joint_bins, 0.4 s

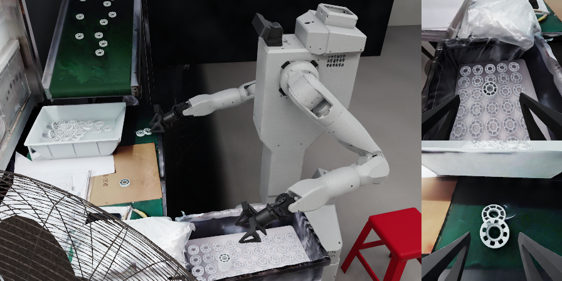R joints 0 -37 12 91 -40 -22 -9, 651 -374 41, 88 3 -48, 4 -100 1, 66. L joints -47 13 40 -125 20 34 27, 286 509 110, 80 2 -60, 2 -100 0, 85. Camera 492 1589 1279, -7 -82 -56, -100 9 0

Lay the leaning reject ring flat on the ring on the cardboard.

118 133 135 111 132 134 132 190 128 128 128 128 128 128 128 243
